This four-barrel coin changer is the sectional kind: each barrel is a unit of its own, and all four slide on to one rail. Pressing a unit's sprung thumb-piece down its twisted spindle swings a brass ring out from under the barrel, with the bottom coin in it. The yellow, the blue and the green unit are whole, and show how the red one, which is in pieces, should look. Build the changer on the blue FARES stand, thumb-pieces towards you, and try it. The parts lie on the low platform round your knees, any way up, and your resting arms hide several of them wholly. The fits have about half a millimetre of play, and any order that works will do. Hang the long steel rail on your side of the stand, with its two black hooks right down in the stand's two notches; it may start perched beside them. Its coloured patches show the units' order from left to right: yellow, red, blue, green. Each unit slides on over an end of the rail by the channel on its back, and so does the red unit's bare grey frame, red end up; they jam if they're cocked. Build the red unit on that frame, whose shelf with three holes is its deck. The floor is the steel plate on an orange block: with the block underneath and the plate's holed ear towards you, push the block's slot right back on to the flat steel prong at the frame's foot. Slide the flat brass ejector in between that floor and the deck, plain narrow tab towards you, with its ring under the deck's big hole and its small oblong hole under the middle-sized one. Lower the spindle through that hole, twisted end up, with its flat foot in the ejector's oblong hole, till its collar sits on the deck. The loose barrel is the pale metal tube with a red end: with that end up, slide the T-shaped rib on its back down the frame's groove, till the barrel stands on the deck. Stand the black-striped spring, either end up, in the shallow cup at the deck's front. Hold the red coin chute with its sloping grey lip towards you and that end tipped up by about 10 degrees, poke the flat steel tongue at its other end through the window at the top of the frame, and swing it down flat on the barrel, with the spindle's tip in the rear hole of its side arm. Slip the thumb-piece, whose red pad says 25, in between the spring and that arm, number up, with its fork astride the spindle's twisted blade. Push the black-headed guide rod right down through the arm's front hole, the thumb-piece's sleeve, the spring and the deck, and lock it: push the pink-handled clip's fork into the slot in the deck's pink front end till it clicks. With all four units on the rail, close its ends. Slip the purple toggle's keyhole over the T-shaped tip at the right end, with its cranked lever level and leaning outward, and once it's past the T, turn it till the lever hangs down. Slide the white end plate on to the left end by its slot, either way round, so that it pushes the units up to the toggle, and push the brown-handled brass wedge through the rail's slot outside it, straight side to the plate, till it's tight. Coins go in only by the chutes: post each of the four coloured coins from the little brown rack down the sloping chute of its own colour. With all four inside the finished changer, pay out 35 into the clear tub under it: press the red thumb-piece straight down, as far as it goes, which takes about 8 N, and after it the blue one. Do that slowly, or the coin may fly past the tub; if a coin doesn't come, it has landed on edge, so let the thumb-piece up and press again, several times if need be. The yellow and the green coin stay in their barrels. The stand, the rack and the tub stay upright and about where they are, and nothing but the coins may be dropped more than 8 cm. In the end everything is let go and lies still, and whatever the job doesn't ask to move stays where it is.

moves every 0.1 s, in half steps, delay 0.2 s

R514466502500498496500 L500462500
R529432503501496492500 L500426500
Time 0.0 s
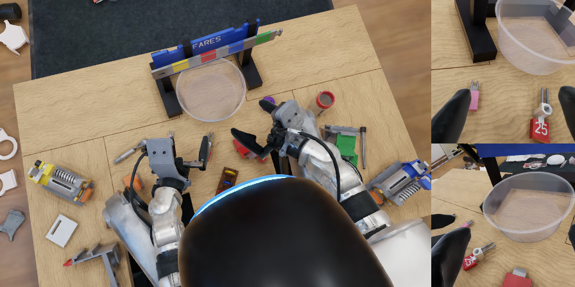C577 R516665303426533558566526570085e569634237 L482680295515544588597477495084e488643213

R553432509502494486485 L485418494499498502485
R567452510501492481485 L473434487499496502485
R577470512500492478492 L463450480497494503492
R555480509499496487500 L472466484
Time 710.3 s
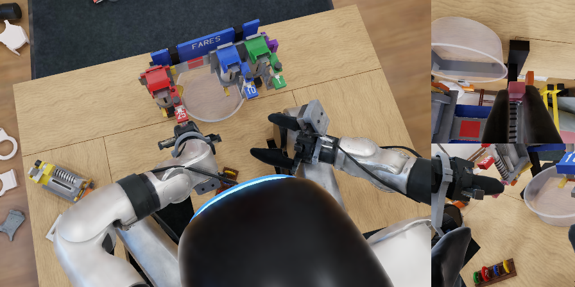C577 R522653290412535532545542579085e591608255 L484665298481578559406503465012e457612247

L495498507
L496496505
L497496503
L497496503
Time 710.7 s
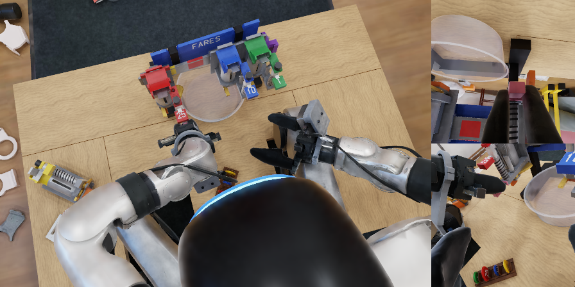C577 R522653290412535532545542579085e591608255 L484665299481578560406504466012e457612247

L497498503
L497498503
L497496503
L497498501
L497498501
L495498502
L494500504
L493500506
L493500508
L493500506
L494500504
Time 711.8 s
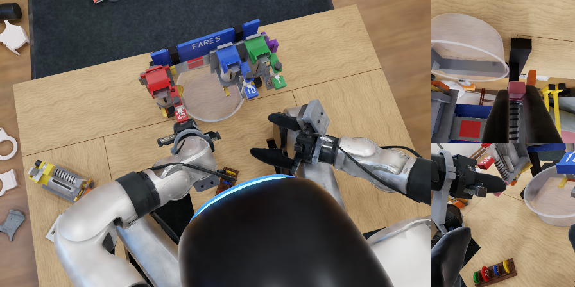C577 R522653290412535532545542579085e591608255 L483665300481578560406504466012e457612247

L495500502
L496500500
L496500500
L496500500
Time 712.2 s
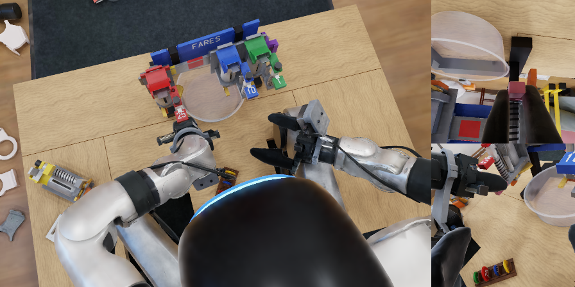C577 R522653290412535532545542579085e591608255 L483665300481578560406504466012e458612247

L496500500
L496500500
L496500500499498502514
L496500500499498502508
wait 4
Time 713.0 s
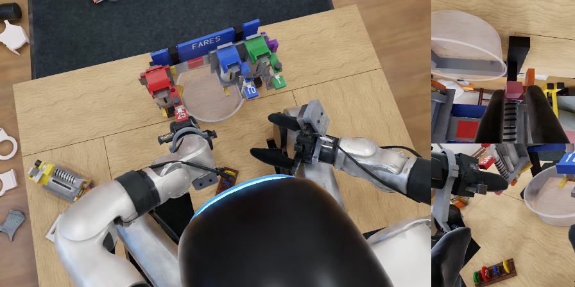C577 R522653290412535532545542579085e591608255 L483665301480578560406503465020e458612247

L503500497
L505500493
L506502490
L508502486
L505504489500500500480
L501504492500500500480
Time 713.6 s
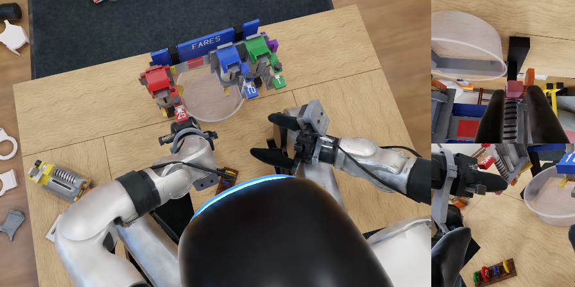C577 R522653290412535532545542579085e591608255 L483664299480578560407503464016e458612247

L500504496500500500488
L500504496500502500488
L500504496500502500488
L500504496
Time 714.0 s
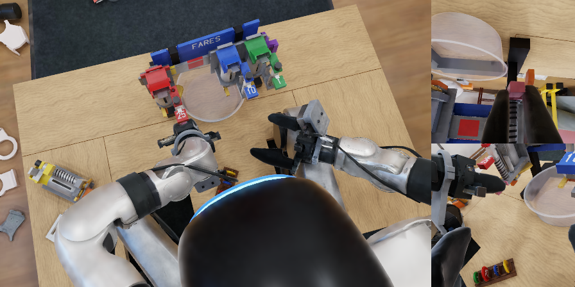C577 R522653290412535532545542579085e591608255 L483664299480578560407504464012e457612247

L500504496
L500504496
L500504496
L500504496
L500504496
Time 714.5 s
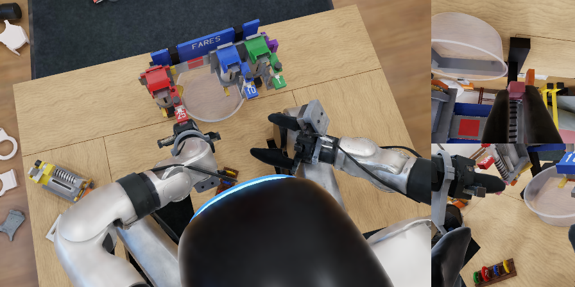C577 R522653290412535532545542579085e591608255 L483664299480577560406504465012e457612247

L500504496
L500504496
L501502498497496501490
L500498500499494502490
L497500501499494502490
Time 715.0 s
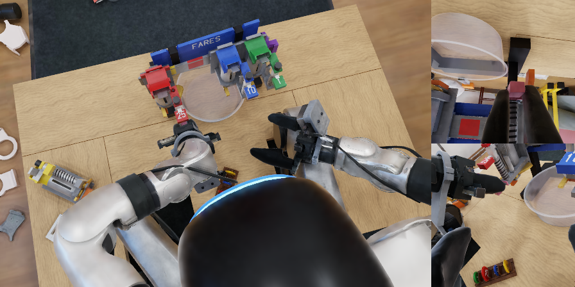C577 R522653290412535532545542579085e591608255 L484664299480577560407504465012e457612247

hold
hold
hold
hold
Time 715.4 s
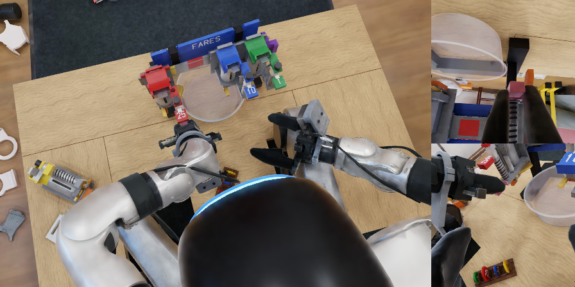C577 R522653290412535532545542579085e591608255 L484664299479577560407503463012e458613247

L497498503
L496496505
L495496507
L494494508502498501490
L494494508
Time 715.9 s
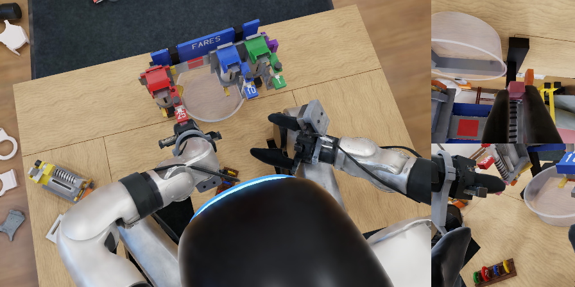C577 R522653290412535532545542579085e591608255 L483664299479577560407503463012e458613247

L494492510
L494492510
L494492510504498502490
L493490512
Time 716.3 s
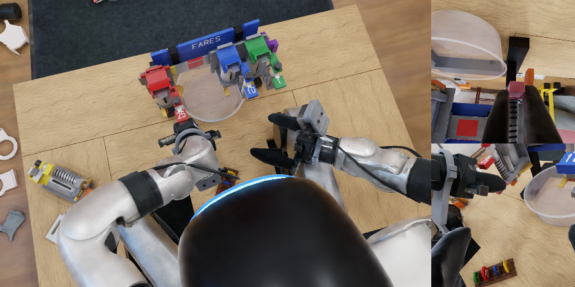C577 R522653290412535532545542579085e591608255 L483664300478578559407503462012e458613248

L493490512
L493488512506498502490
L492488514506498502490
L493488512506498502490
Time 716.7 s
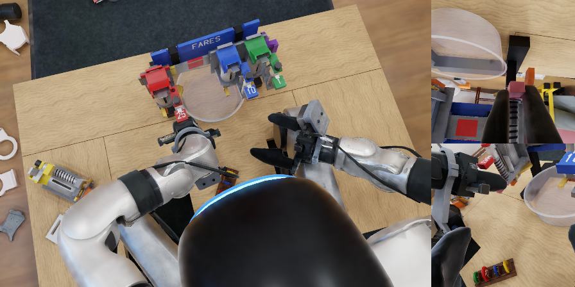C577 R522653290412535532545542579085e591608255 L483664301478577560408503462012e458612248

L493488512
L494488510
L494488510
L494488510
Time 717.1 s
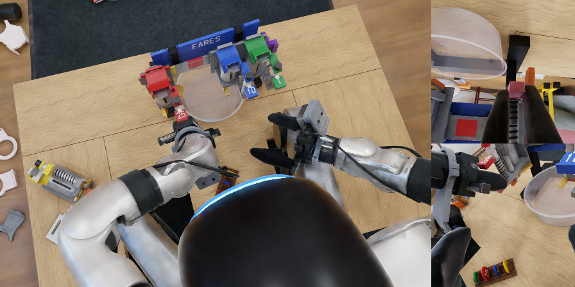C577 R522653290412535532545542579085e591608255 L483664301478577560408503462012e458612248

L494488510
L494488510
L494488510
L494488510
L495492507
L498496506503500499490
L498498504
L502500501501500498490
L501502498
L502504496498500499490
L503504497
L503504499
L503504497
L503504497
L503502497
L503502497
L503504497
L501504498
L503504499499500497514
L503504497499500497509
L503504497498500499506
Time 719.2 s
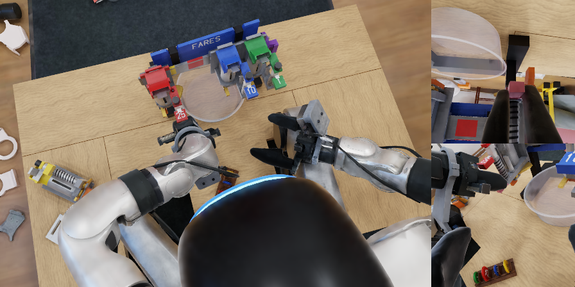C577 R522653290412535532545542579085e591608255 L483664301478577560408503462014e458612248

L505506493
L505506493
L507506494
L507506494
L507506494
L507506494
L507506494
L507506494
L506506496
L506506496
L504504495
R494486508515496495500 L506500492
R491472518529492492500 L507494488
R489462528539488490500 L511484479
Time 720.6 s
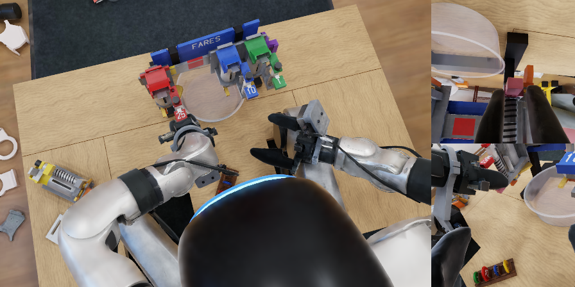C577 R522652291412535532545539580085e591607256 L482664301477577560408502461020e458612248

R491458533542488491500 L513474473
R495458534543490490500 L518480466495500487479
R498458536544492488500 L521490463490500477479
R499458539545496486500 L520512467486496466492
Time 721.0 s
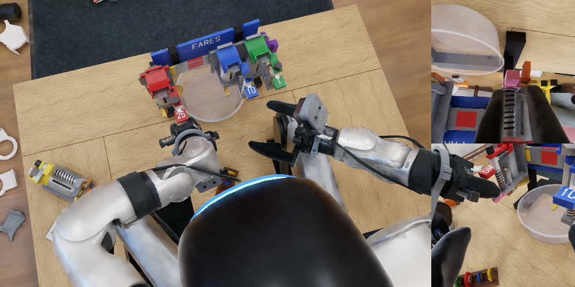C577 R521646296412533534541516590085e591605258 L483659297478578559408505460004e456611246

R503458540545498486500 L520530472482496460500
R506456544543500485500 L518536477483494456500
R509454547543502485500 L515534480483492456500
R515450554542506482500 L512530481488490456500
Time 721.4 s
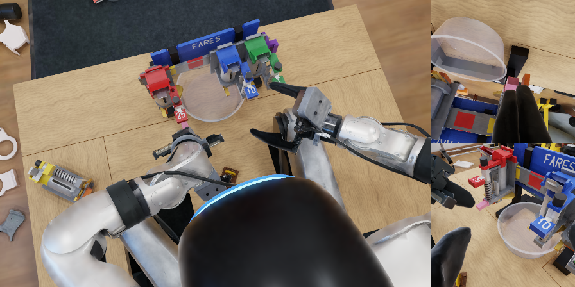C577 R522640303415533541540490591085e591601260 L486663293495585552413521456000e453611242

R521450560542512482500 L511524483488490456500
R529450566535518482500 L508518486491488458500
R535450568530524484500 L509514489493488458500
R526460552522518489500 L506510490496492468500
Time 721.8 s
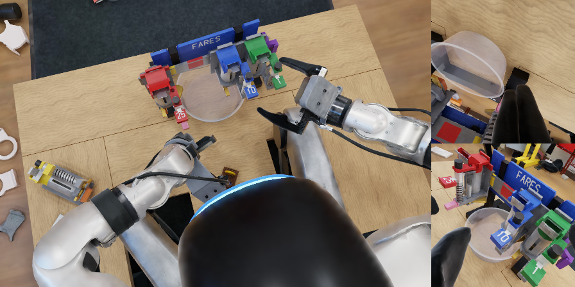C577 R526633312422532554544466583085e592596262 L486667291512587548424539448000e450612238

R532462548516522492500 L506506492497490471500
R545460555514528493500 L504504491498488467500
R540462549513526495500 L502504490497490471500
R544460546512526496500 L499500493499488471500
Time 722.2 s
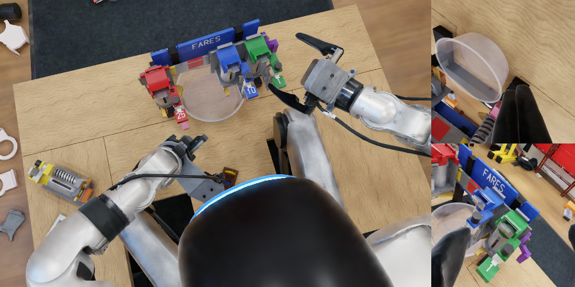C577 R533628320433531567551455573085e591590262 L486667290524584549436551443000e448613234

R556458549513530495500 L498496495500486468500
R550460542513528495500 L498498495499488471500
R551456540512530498500 L496494498499486470500
R559454539512532498500 L493492501502484468500
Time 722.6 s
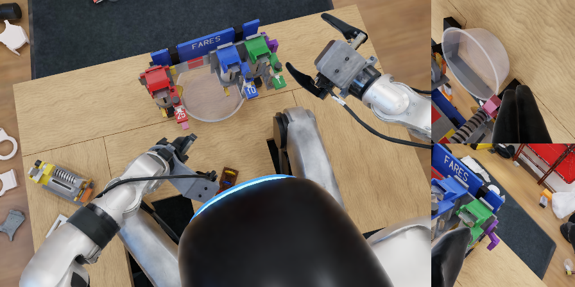C577 R540624326444531577559450563085e591584262 L484666290531580552447560440000e447613231

R551458534511526500500 L492494499500484474500
R526464526511516505500 L490488504501482472500
R508474516508508506500 L484484508503478467500
R504484512506504502500 L476482512503472462500
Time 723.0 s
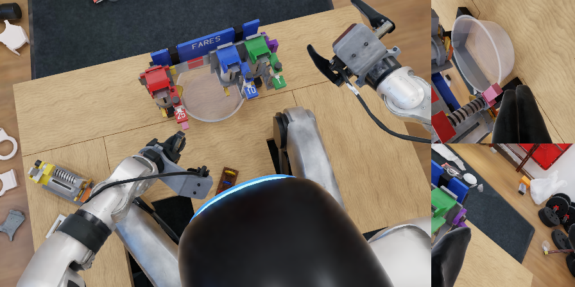C577 R548620330456530585566447553085e589578263 L482665292537573557462568437000e446613228

R503486510 L476480516503470462500
R503488510 L473478519502468464500
R503488508 L468478519502468464500
R503488508 L468480521502466464500
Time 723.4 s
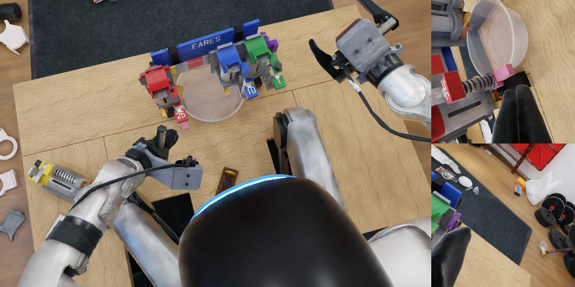C577 R549619330457529586567447552085e589577263 L477661295540563566491575434000e446613226

R503488508 L468482521500466463500
R501488509 L468484521497468464500
R503488510 L471484523496470462500
R503488510 L472486521496470462500
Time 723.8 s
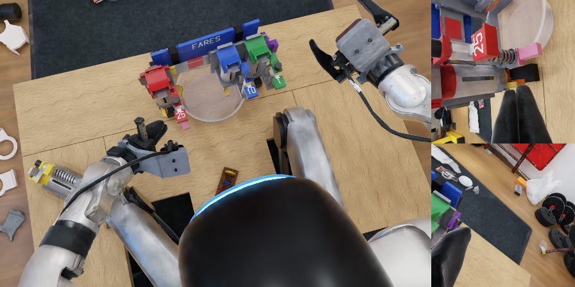C577 R549619330457529586568447552085e589577263 L471658300538556574518574435000e446614225

R503488508 L473490519494470461500
R503488508 L473492517494470461500
R501488507 L476492516493472460500
R503488510 L477494514493472460500
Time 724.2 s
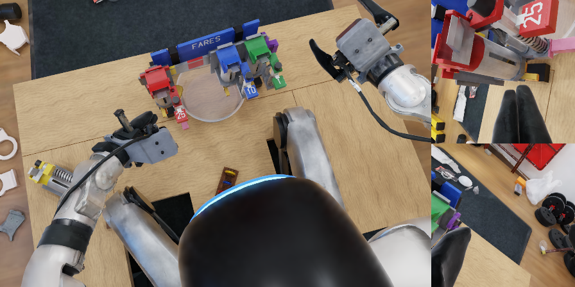C577 R549619330457529585567447552085e589577263 L467656303536551578540567438000e447615225

R503490510 L479496513493474460500
R503490510 L480498511491476458500
R503490508 L482498512491476458500
R503488508 L483498510492476456500
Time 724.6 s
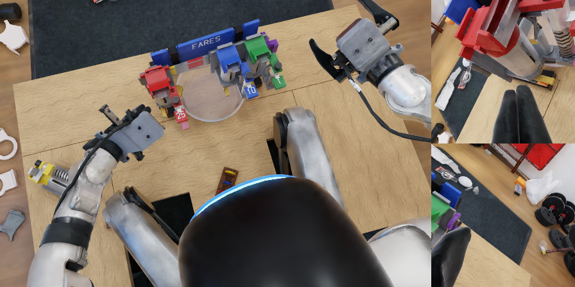C577 R549619330457529586568448552085e589577263 L463655306535546582565551444000e448618226

R503488510 L485498509494478456500
R501486509 L486498507494480456500
R501488509 L486498507494480456500
R503488508 L489500506492480456500
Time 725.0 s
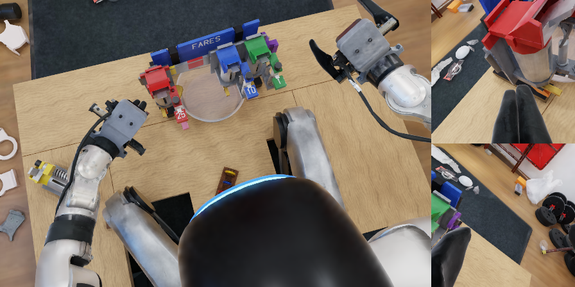C577 R549619330457528586568448552085e589577263 L462655308535541584580533450000e449620227

R503488508 L491500507492482456500
R501488507 L491500505495482455500
R501488509 L492500503495484455500
R501488509 L494498504497484455500
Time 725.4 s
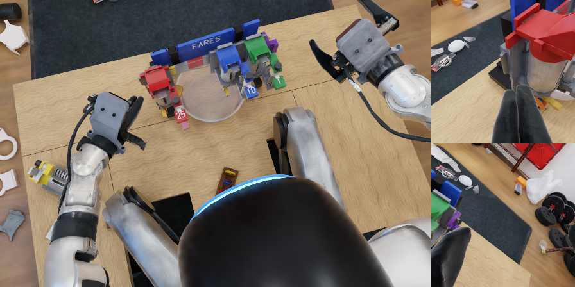C577 R549619330457529586567447552085e589577263 L460654310535536586591510459000e451622228

R501488509 L496498505497486455500
R501488507 L497498503497486454500
R501488507 L497498503497486454500
R501488507 L497496503497488454500
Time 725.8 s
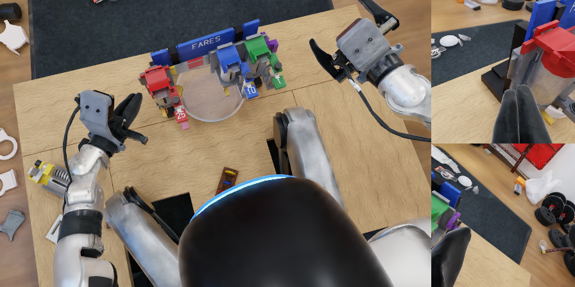C577 R549619330457529586568447551085e589577263 L460654311537528589593485466000e453624229

R501488509 L498496504497488454500
R501488509 L499496502499488454500
R501488507 L499494502499488454500
R503490508 L498498499499492470500
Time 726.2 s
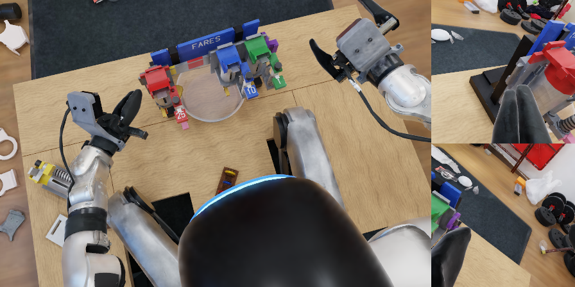C577 R549619330457528586568447551085e589577263 L460653313537519591588461473000e455626230

R501488507 L499500497500496485500
R501488509 L500504496
R501488509 L502504496
R501488509 L502504496
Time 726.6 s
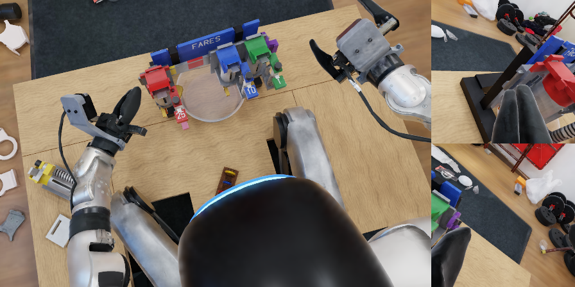C577 R549619330457529586568447552085e589577263 L460652313535515592583450476000e456627230

R501488507 L502504496
R501488507 L502504496
R501488507 L503504497
R501488509 L503504497
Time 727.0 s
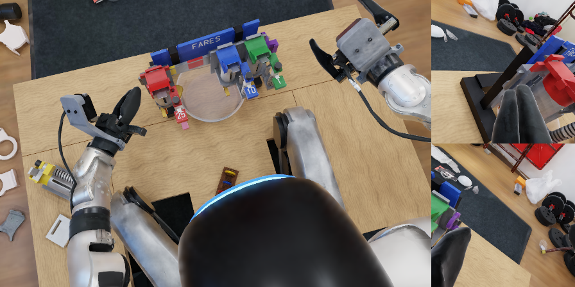C577 R549619330457529586568447551085e589577263 L460652313535515592583450476000e456627230

R501488509 L503504497
R501488509 L502504496
R503488508 L502504496
R503488508 L502502496
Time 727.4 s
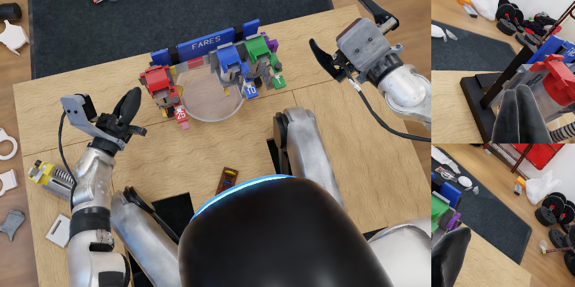C577 R549619330457529586568448551085e589577263 L460652313535515592583450476000e456627230

R501488507 L501502498
R501488509 L503502499
R501488509
R503488510
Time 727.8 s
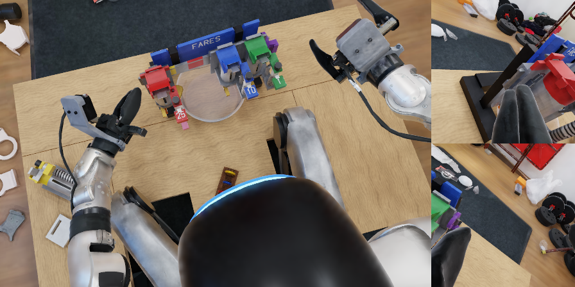C577 R549619330457529586568447551085e589577263 L460652313535515592583450476000e456627230

R503488508
R501488507
R501488507
R501488509
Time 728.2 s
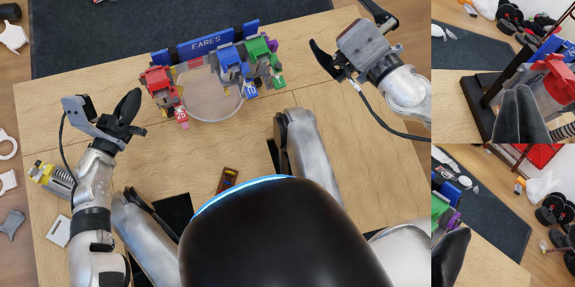C577 R549619330457529586567447552085e589577263 L460652313535514592583449476000e456627230

R501488509
R501488509
R501490507
R501488507
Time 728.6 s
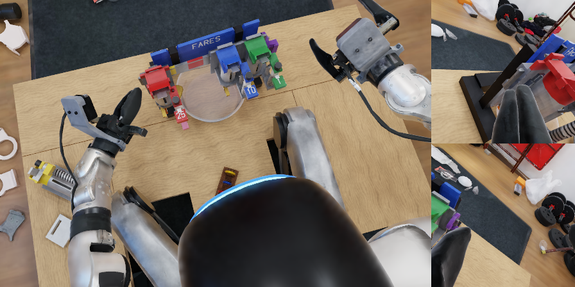C577 R549619330457529586568447551085e589577263 L460652313535514592583449476000e456627230

R501488507
R501488507 L506500502
R501488509 L510502506
R501488507 L513502510503502499500
R501488507 L513502512
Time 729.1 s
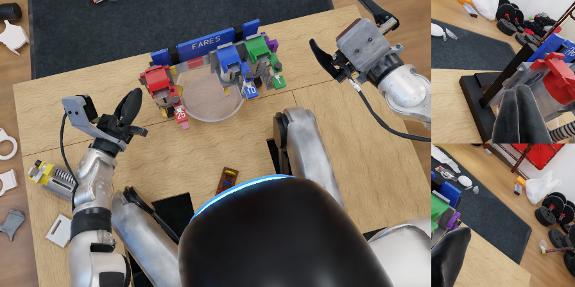C577 R549619330457529586568447551085e589577263 L462653313536514592582448476000e457627231

R501488507 L507502509
R501488509 L508500507
R501488509 L511500509502502501500
R501488509 L513498510
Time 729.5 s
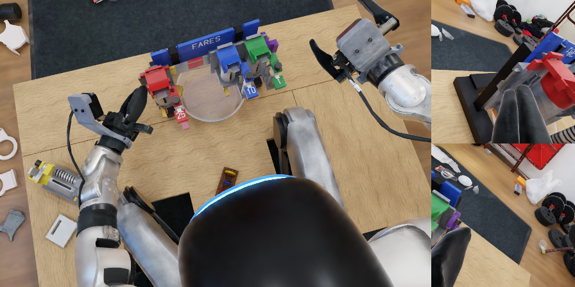C577 R549619330457529586568447551085e589577263 L464653314536513592582448475000e458628232

R501488507 L511498509
R501488507 L510496506502502501500
R501488507 L515496506502504501500
R501488509 L513496505
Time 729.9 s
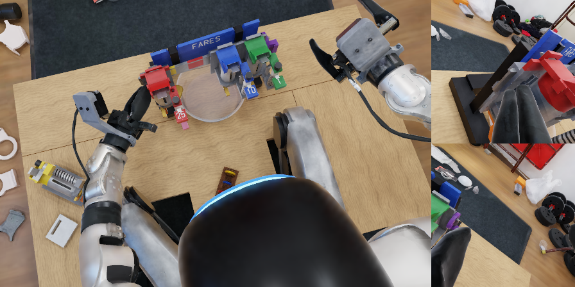C577 R549619330457529586567447552085e589577263 L465653315536512592581447475000e459628233

R501488509 L514496503502504501500
R501488509 L517494505
R503490508 L522494505502506501500
R501488507 L526496506502506501500
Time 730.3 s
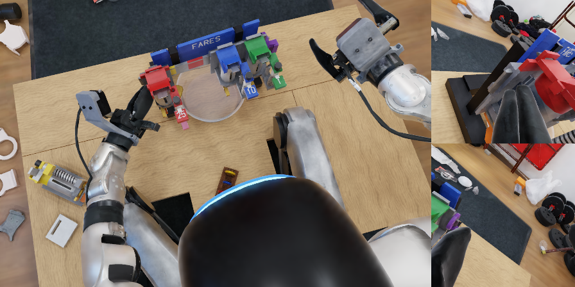C577 R549619330457529586568447551085e589577263 L466653316536512592581447475000e460629233

R501488507 L530496506502506501500
R501488507 L534496507502508501500
R501488507 L532496507503508499500
R501488507 L531498504501508498500
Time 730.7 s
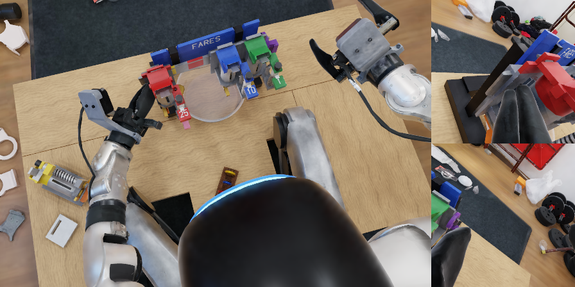C577 R549619330457529586568447551085e589577263 L468653317536511593581448475000e460629234

R501488509 L532496507500506500500
R501488509 L534496507500506500500
R501490507 L533496505500508500500
R503490508 L531498504502508501500
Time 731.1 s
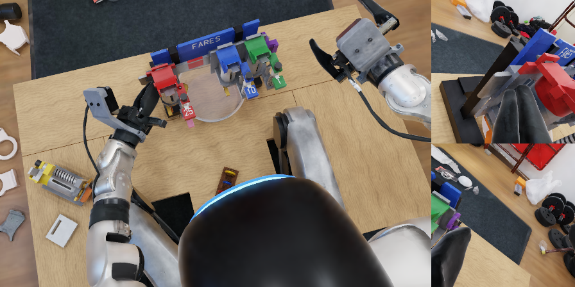C577 R549619330457528586568447551085e589577263 L470653318536511593581448475000e461629234

R501490507 L533498505502508501500
R501490507 L534498505500508500500
R501490507 L533498505500508500500
R503488508 L535496504500508500500
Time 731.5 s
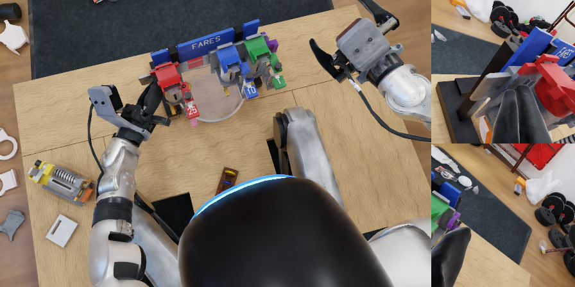C577 R549619330457529586568447551085e589577263 L472653318536511593581448475000e462630234

R503488508 L536496506500508500500
R501488509 L538496507501508498500
R501488509 L533496505502506501500
R503490510 L533496505502508501500
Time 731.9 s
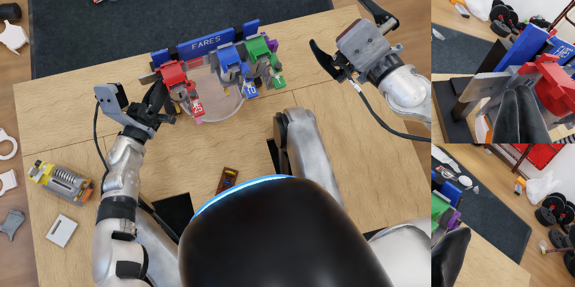C577 R549619330457528586568447551085e589577263 L475653319536512593581448475000e463630235

R503490508 L534494505502508501500
R501490507 L534496505500508500500
R503488508 L533496505500506500500
R501488509 L536494506502508501500
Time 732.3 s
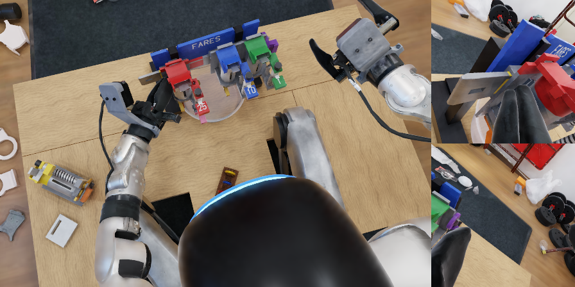C577 R549619330457529586568447552085e589577263 L476653320535512593582448475000e464630235

R501488509 L539494505503508499500
R501488509 L539496505502508501500
R503490508 L531496504502508501500
R503488508 L533496505502508501500
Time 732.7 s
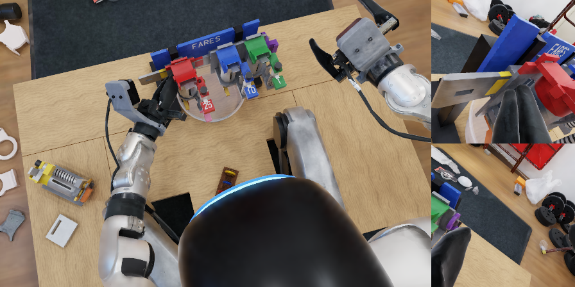C577 R549619330457529586568448551085e589577263 L479653321535511593582448475000e465631236

R501488507 L536494506502508501500
R501486509 L538496507500508500500
R501486509 L533496505500508500500
R501488509 L533496505500508500500
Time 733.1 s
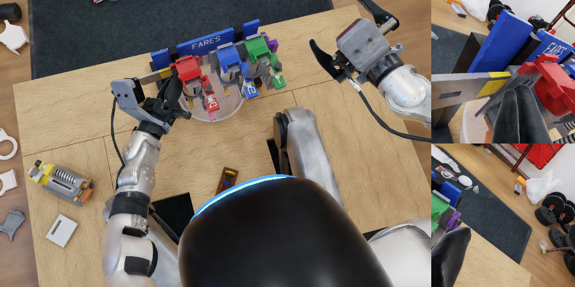C577 R549619330457529586568447552085e589577263 L481653322536511593582448475000e466631236

R501488507 L534496505502508501500
R501488507 L538496507502508501500
R503488508 L534496505502508501500
R501486509 L527496502501506503500
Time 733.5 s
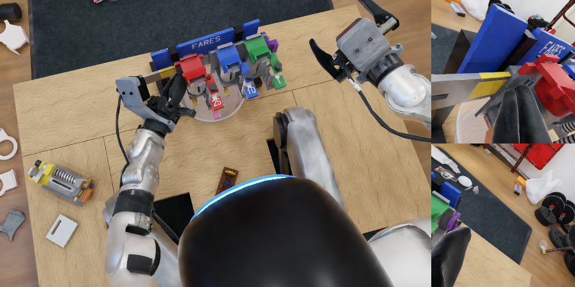C577 R549619330457529586568447551085e589577263 L484653323536511593581447475000e467631237

R501488509 L522496500501506503500
R501488509 L522494500502508501500
R503488508 L522494500502508501500
R503490508 L522496500500508500500
